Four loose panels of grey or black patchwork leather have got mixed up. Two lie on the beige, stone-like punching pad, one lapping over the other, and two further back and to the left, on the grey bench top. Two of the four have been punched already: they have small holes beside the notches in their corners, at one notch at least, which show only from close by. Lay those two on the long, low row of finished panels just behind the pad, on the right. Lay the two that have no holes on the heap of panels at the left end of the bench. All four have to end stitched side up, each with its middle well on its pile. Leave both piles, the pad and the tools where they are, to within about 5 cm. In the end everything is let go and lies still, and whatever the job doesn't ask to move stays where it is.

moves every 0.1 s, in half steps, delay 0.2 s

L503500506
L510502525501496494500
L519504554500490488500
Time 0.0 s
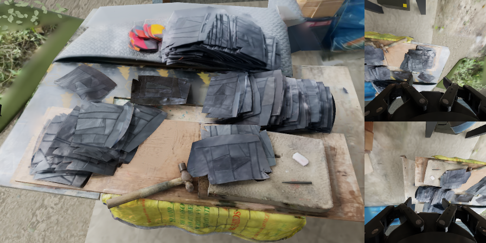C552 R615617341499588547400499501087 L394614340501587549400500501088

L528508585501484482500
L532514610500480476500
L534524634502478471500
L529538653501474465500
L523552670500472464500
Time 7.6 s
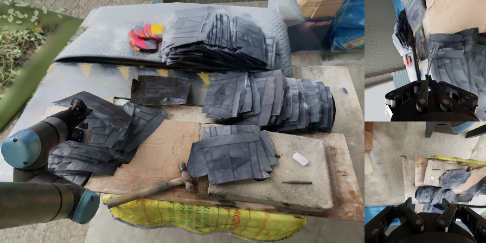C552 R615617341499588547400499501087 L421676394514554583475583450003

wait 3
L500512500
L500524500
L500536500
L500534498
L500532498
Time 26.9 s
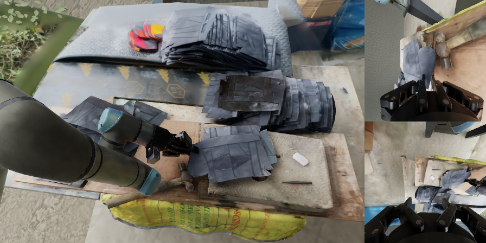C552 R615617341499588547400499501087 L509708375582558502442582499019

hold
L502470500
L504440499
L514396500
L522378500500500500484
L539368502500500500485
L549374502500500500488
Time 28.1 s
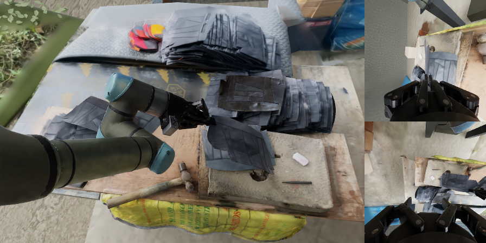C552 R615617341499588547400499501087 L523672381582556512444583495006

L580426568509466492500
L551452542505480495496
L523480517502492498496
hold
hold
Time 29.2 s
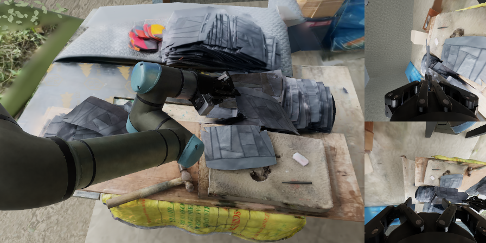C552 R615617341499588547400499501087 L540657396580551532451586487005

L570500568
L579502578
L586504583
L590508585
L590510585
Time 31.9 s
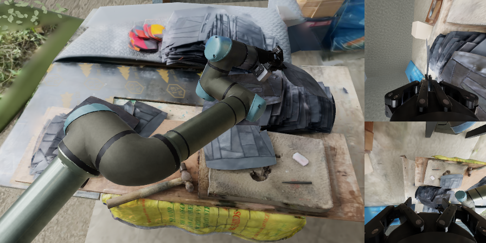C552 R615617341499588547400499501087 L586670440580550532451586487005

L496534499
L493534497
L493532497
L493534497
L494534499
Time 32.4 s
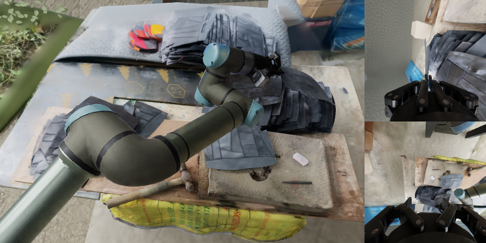C552 R615617341499588547400499501087 L585677439580550532452587487006

L495532497
L495532497
L495532497
L496530499
L496526499
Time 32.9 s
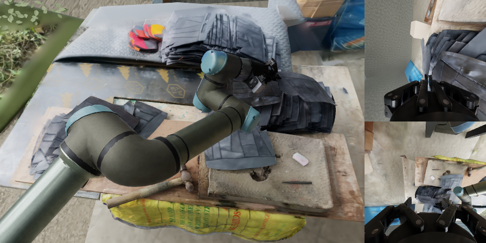C552 R615617341499588547400499501087 L584683439581550532452587487007

L496524501
L498526500500500502514
L498526500
L498524500500500502507
L500522498
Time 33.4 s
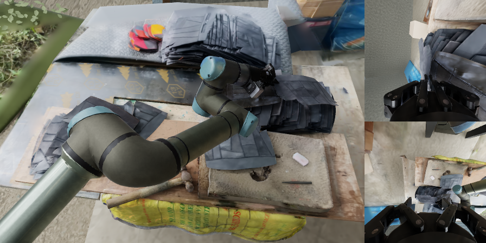C552 R615617341499588547400499501087 L583688438580550532451586487011

L496512499500500500506
L491500495500500500511
L483488493500500500516
L474486492500500500506
L472480490
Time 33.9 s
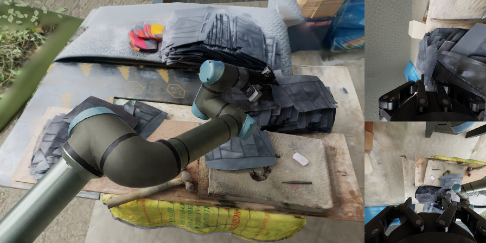C552 R615617341499588547400499501087 L582691438580550532451586487025

L476476492
L466446487502500500510
L453418483502500500510
L432402464498506502510
L423410449497512505500
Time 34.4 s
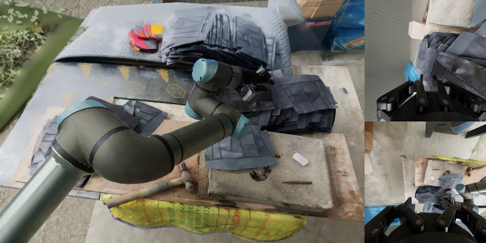C552 R615617341499588547400499501087 L574684434580551532451586487039

L415416439495516505500
L417416436495516505500
L415418437495516505500
L415418437495516507500
L415420439495516507500
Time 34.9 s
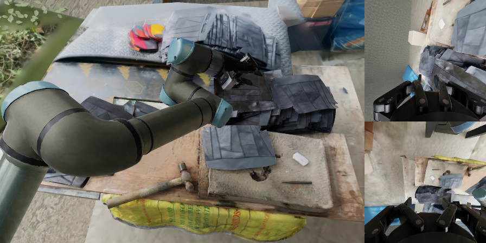C552 R615617341499588547400499501087 L556665421581555521446583489041

L417418436495516507500
L447446460496510503500
L477472483
L498496502
hold
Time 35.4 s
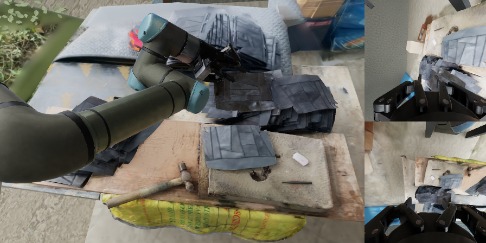C552 R615617341499588547400499501087 L541652410580559511441581492041

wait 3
L493514497
L474558488
L443618471
L413662451
L391678428
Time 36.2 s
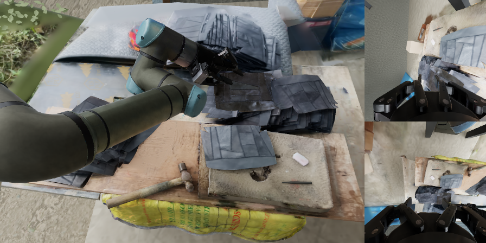C552 R615617341499588547400499501087 L538658409580559511442581492041

L381672412
L383648403
L401612411
L435568437
L471530472
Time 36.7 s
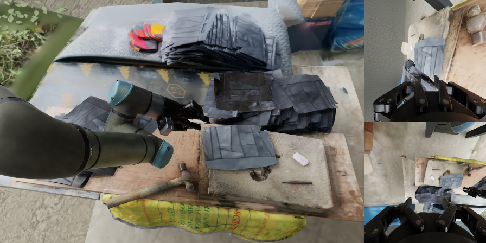C552 R615617341499588547400499501087 L514695391580559511442581492041

L493508493
hold
hold
hold
L511506502500500500490
L519512505500500500490
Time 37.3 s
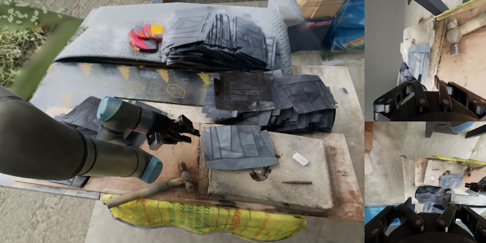C552 R615617341499588547400499501087 L508701386580559511442581492041

L527518506500500500490
L527518506
L519512503
L519512503
L521514503
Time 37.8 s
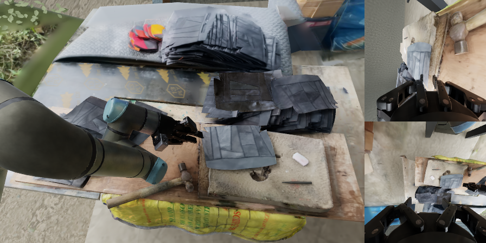C552 R615617341499588547400499501087 L513704387580559511442581492031

L523514502
L523514502
L523516502
L521514503
L510508500500502500470
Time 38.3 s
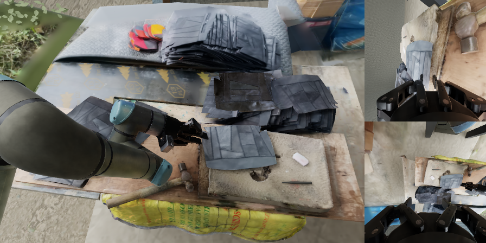C552 R615617341499588547400499501087 L517707388580559511442581492031

L504502499500502500470
L502500500500500500470
L500500502500498500483
L500500500500500500484
L500502500500500500484
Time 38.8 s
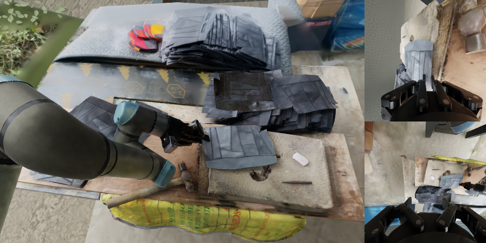C552 R615617341499588547400499501087 L518708388580559511442581492017

hold
hold
hold
hold
L502472500
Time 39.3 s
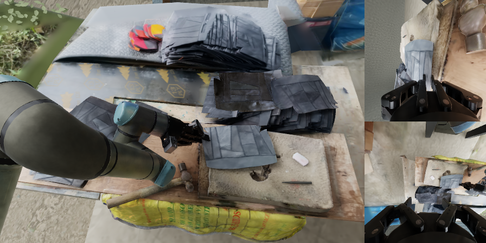C552 R615617341499588547400499501087 L518708388580558511442581492016

L504440499
L512396500
L521376503502500500485
L523362504502500500487
L523362504502500500489
L474382502506492497491
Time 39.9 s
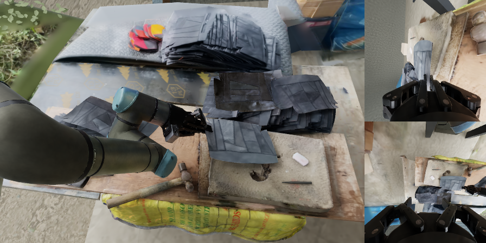C552 R615617341499588547400499501087 L521688388580559511441581492010

L429404501512484496493
L393420503517478495495
L395418505517478495500
L395418505517478495500
L395418503517478495500
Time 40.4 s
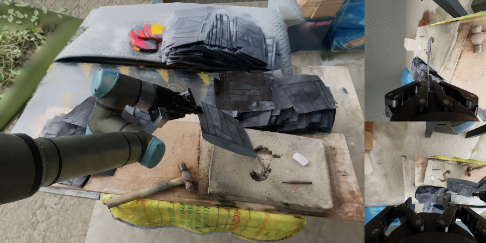C552 R615617341499588547400499501087 L509668389579557523443582492004

L435446500512486498497
L474474500506494499497
L502494500
L500492500
L500494500
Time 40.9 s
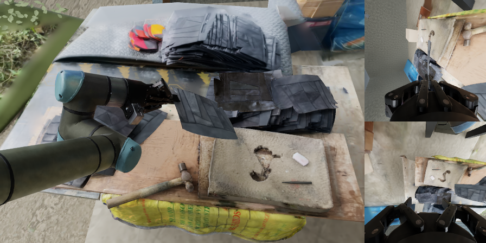C552 R615617341499588547400499501087 L494657389576553537446584493004

L500494500
L500494500
L500494500
hold
hold
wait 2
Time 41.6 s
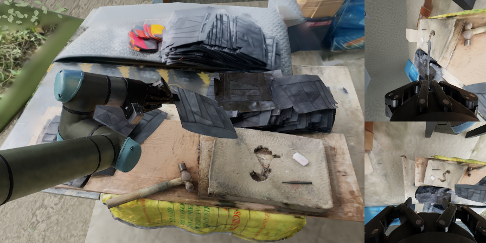C552 R615617341499588547400499501087 L494656389577553537446584493004

L485500506
L441500524499498504497
L379500542496494511497
L318496551494490513497
L272492546492488513497
L244486531492488511497
L232476508491488508497
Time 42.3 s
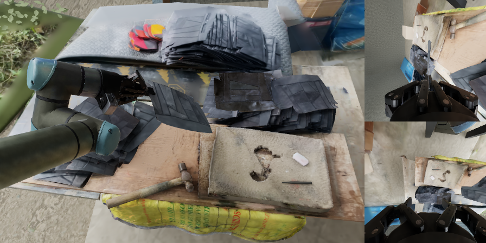C552 R615617341499588547400499501087 L464656397571559539441579487004

L238470485492486503497
L260466465492486499497
L298466453493488497497
L347470454497490494497
L408480466499492496497
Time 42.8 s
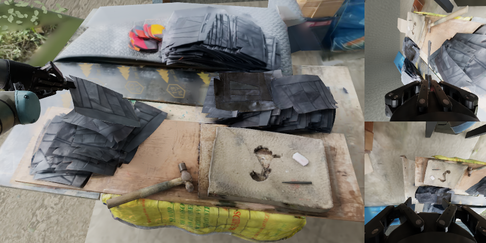C552 R615617341499588547400499501087 L411650395565564541440577477004

L461492484
L491500495
hold
hold
hold
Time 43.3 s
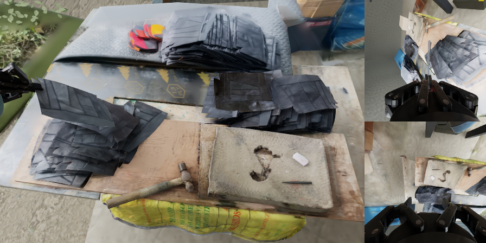C552 R615617341499588547400499501087 L395646390565563544443578474004

L500514500
L500526500
L500534500
L500534500498502500497
L498532498
L493532497
L491530495
